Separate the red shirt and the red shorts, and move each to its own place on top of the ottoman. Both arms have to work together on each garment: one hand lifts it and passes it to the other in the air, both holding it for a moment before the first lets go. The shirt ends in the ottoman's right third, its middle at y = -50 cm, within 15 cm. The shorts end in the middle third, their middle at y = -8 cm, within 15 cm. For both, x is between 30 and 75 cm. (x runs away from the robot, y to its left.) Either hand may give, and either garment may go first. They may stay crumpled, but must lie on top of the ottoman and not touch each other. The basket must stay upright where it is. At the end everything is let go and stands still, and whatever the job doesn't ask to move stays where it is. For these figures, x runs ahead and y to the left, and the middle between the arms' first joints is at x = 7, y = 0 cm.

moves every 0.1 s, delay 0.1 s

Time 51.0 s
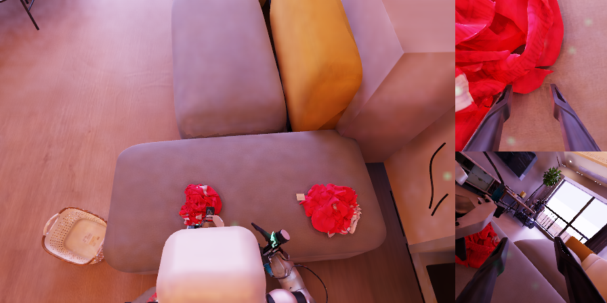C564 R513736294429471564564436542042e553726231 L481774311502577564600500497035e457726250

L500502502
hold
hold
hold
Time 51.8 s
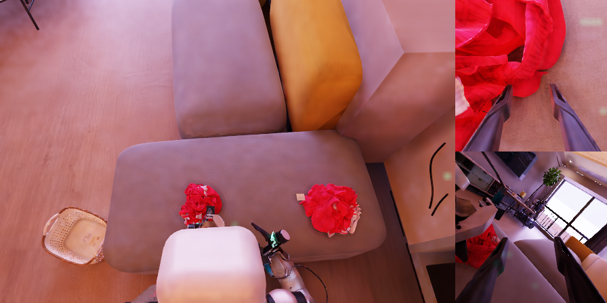C564 R513736294429471564564436542042e553726231 L481775312502576564600500497035e457725252

L500503500
L500503500
L500504500
L500500500
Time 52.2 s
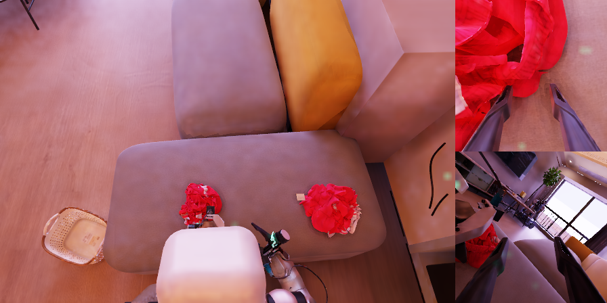C564 R513736294429471564564436542042e553726231 L481776312502576565600500497035e457724253

L500500500
hold
hold
L500502500
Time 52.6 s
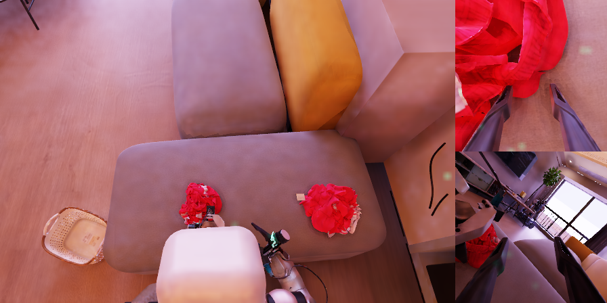C564 R513736294429471564564436542042e553726231 L481776312502576565600500497035e457724253

L500503499
L500504499
L500504499
L500503498499500500465
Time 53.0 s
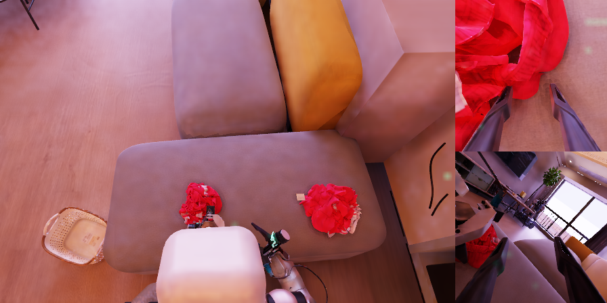C564 R513736294429471564564436542042e553726231 L481776313502575566600500497035e457724254

L500503498499500500465
L501504496498501499475
L501503496498501499475
L501503496498500499476
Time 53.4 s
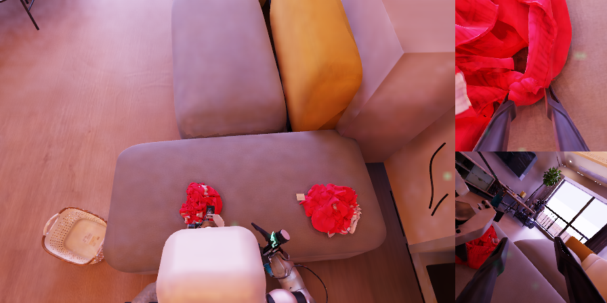C564 R513736294429471564564436542042e553726231 L481776313502575566600500497026e457723254

L501503497
L501503497
L501503497
L501503497
L500503497
L500503497
L501503497
L501503497
L500503497
L500501497
L500500497
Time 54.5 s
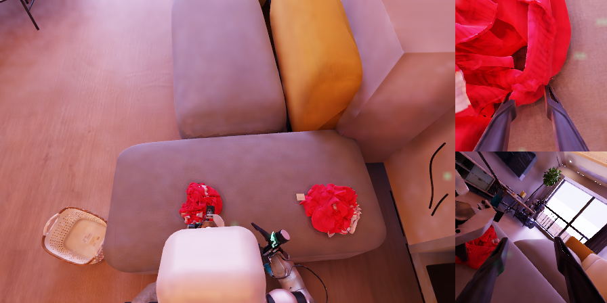C564 R513736294429471564564436542042e553726231 L481776313502576565600499497025e457724254

L500498498
L500496499
L500495499
L499495500
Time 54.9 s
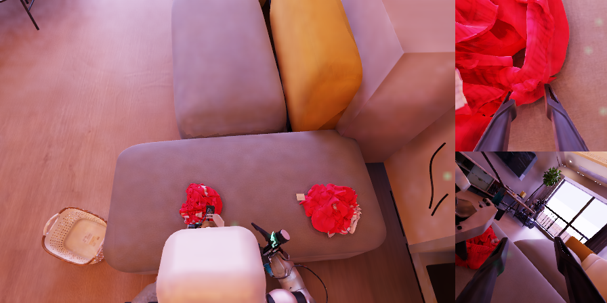C564 R513736294429471564564436542042e553726231 L481774312502576564600499497025e455725253

L499492500502501500490
L499488501
L498483501504501500490
L498477502507502500490
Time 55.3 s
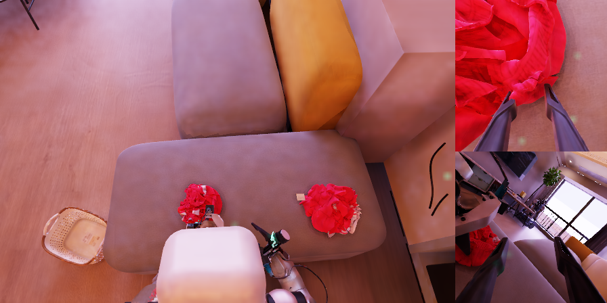C564 R513736294429471564564436542042e553726231 L480769312503574567600499496025e452726251

L498477501506503500490
L498477502506502500490
L498484502505501500490
L499491501
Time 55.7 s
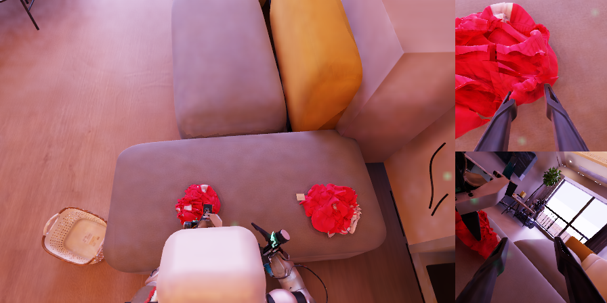C564 R513736294429471564564436542042e553726231 L480760313505568573600500493025e448727250

L499496500
Le502501496
Le503501496
hold
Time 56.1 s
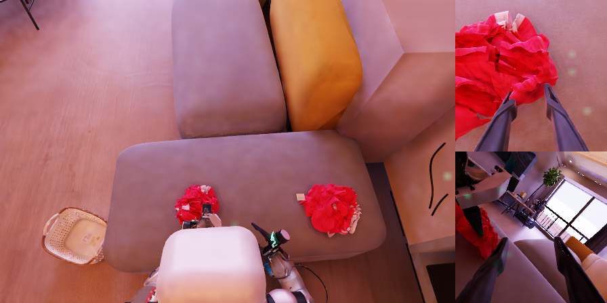C564 R513736294429471564564436542042e553726231 L479759313505568573600500493025e447727249

hold
hold
L500496500501501500490
L500493501502501500490
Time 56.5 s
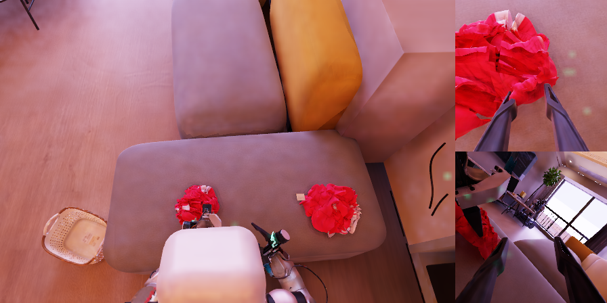C564 R513736294429471564564436542042e553726231 L479758313506568574600500493025e447727249

L498487501503502500490
L496481501504502499490
L495473503506503499490e495502494
L494467503507504499490e496502494
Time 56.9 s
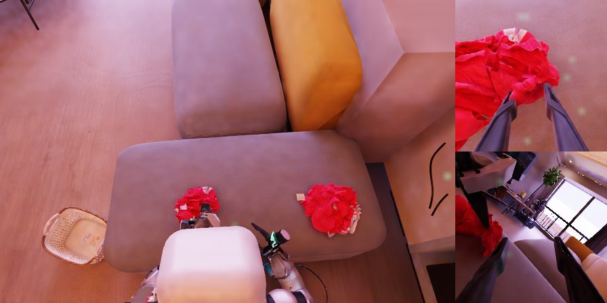C564 R513736294429471564564436542042e553726231 L478750314509563577599500489025e444727249

L493460503508504498490
L492455504510504499490
L492452506511504498490
L492451506511505498490
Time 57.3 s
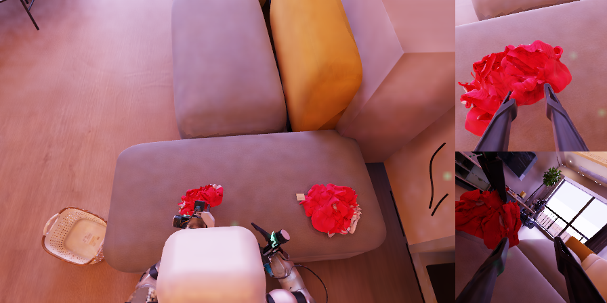C564 R513736294429471564564436542042e553726231 L476732315516552584598499482025e440727249

R496499503 L492452505510505499490e497496507
R492498507499501500500 L492454505510504499490e500496508
R483495514 L494461504509503498490
R477492519500499499500 L495467503507503498490
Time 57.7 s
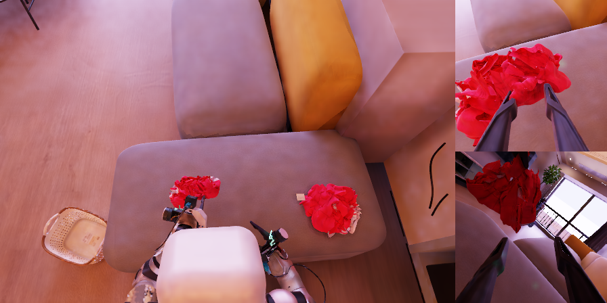C564 R510735297429472565564436542042e551727233 L473713316523540589597500475025e438725253

R475491522 L495475503505502499490
R476491522500500500500 L496480503505502500490
R482494515 L497488502503501500490
R488496509 L498494501
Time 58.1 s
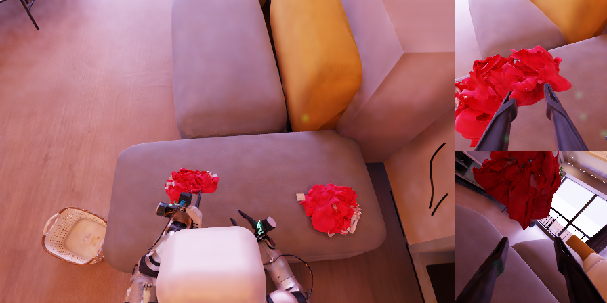C564 R501732305429473565564435542042e547729239 L472705317526534590596500472025e437723256

R494498505 L499497500
R497499501 L499498500
hold
hold
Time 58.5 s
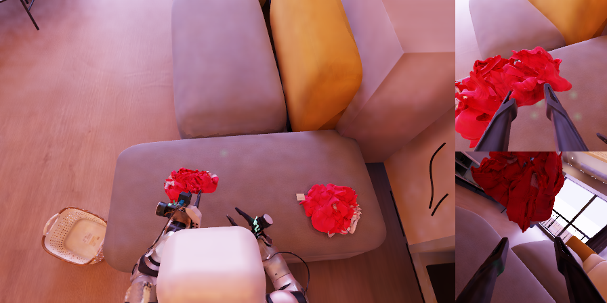C564 R500732306429473565564435542042e546730242 L472705317526534590596500472025e437723256

hold
R499494503496498498500
R500488506493496496500
R501475511488493493500
R500465515482491491500
R500461516481490490500
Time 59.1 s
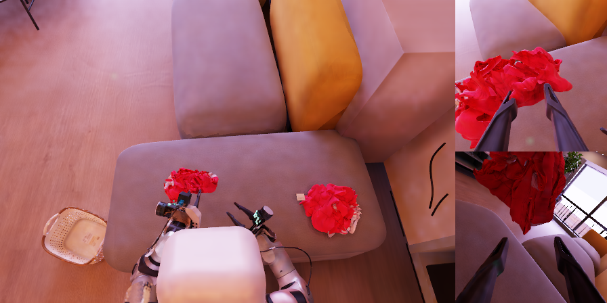C564 R499723311421494561552441562042e549727247 L472705317526534590596500472025e437722257

R499462517481489489500
R493472517489492493500e507482537
R487481516497496497500e504483530
R489494511498499497500
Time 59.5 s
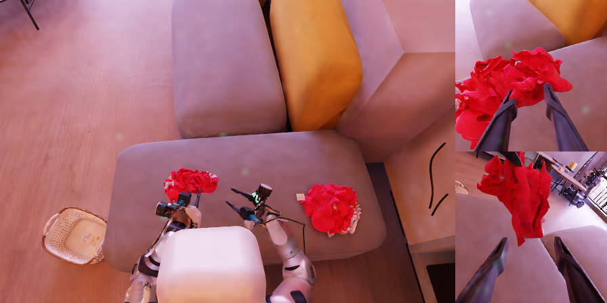C564 R496712317415514551538450578042e551722258 L472705317526534590596500472025e437722257

R492498507
R495500503
R498499501e504496503
Re506496502
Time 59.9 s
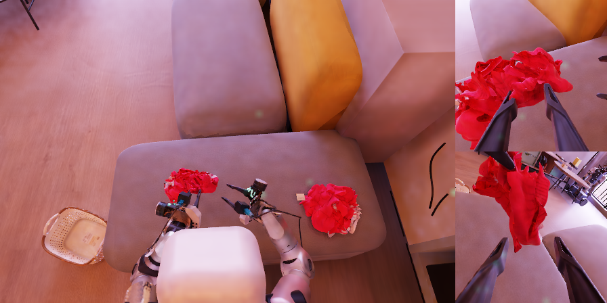C564 R494712319415515551538450578042e550721262 L472705317526534590596500472025e437722257

hold
hold
hold
R498502502
R495505504
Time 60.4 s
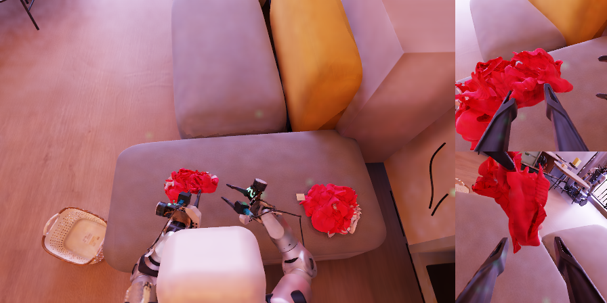C564 R494712319415515551538449578042e551720263 L472705317526534590596500472025e437722257

R490508507
R487510509e497494510
R487507508e498492512
R489503508
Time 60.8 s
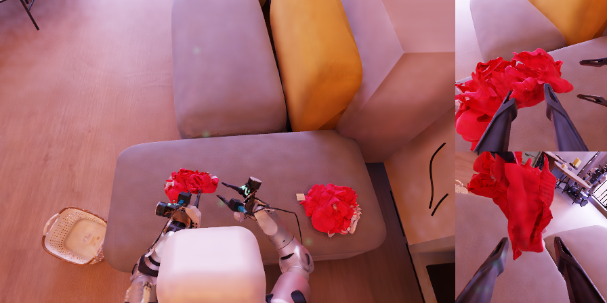C564 R489716322415515551537450578042e548719266 L472705317526534590596500472025e437722257

R488501508
R487502508
R488502507
R488501507
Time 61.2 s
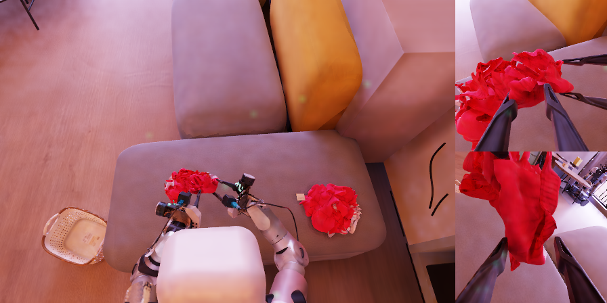C564 R484717325415515551537450578042e545718269 L472705317526534590596500472025e437722257

R492500505
R495500503e500495505
R497500501e502495504
R500500501
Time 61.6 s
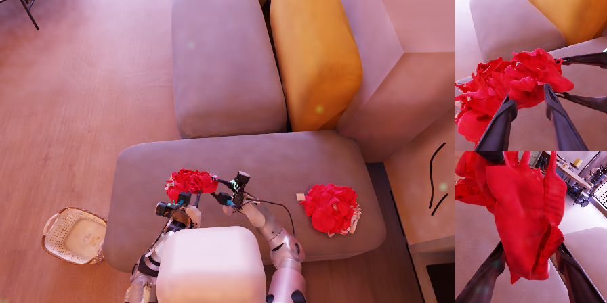C564 R481717327415515551537450578042e542717271 L472705317526534590596500472025e437722257

hold
hold
hold
R501500500501500500460
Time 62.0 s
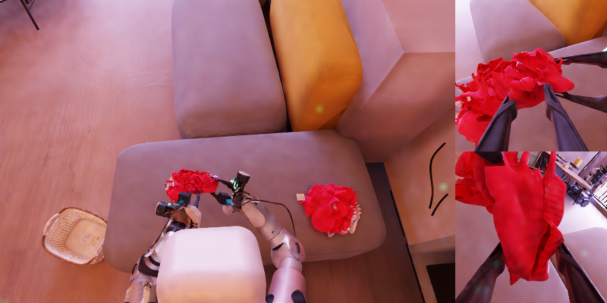C564 R481717327415515551537449578042e543716271 L472705317526534590596500472025e437722257

R500500500501500500460
R500500500500500500473
R499500499500499501482
R499500499500499500484
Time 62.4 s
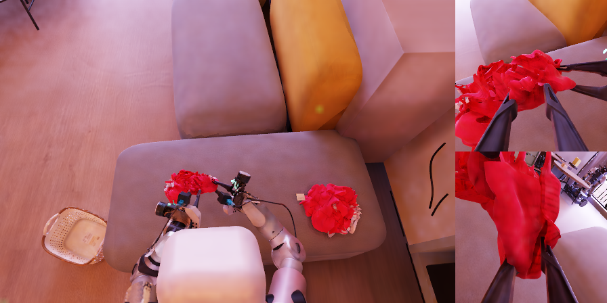C564 R482717327415515551538449577016e543716271 L471705317526534590596500472025e437722257

R499500499500500500485
R499500499500500500485
hold
hold
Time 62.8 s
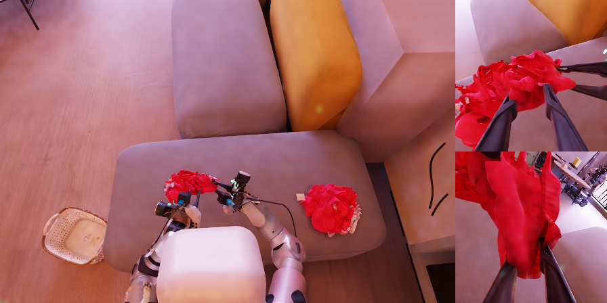C564 R482717327415515551538449577015e543716271 L471705317526534590596500472025e437722257

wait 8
L500501500500501500520
L500501500500501500520
L500501500500500500515
hold
hold
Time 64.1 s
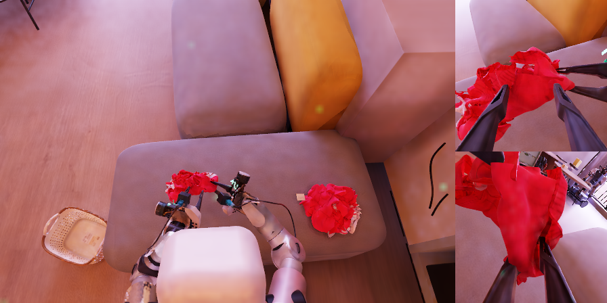C564 R481717327415515551538449577015e543716271 L471704317526533591596500472042e437722256

hold
hold
hold
hold
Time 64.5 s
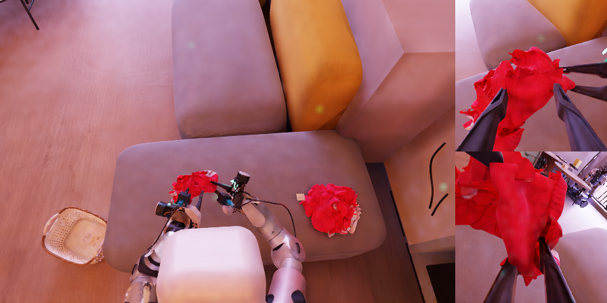C564 R481717327415515551537449577015e543716271 L471705317526534590596500472042e437723256

hold
hold
L495498495
L489497489
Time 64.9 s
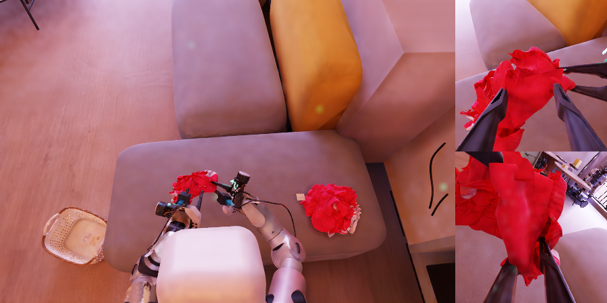C564 R481717327415515551538449577014e543716271 L471705316527534590596500472042e435723255

L475498480
L465499472
R500503501502501500490 L459512476502497500500
R501506501504501499490 L458525483504494500500
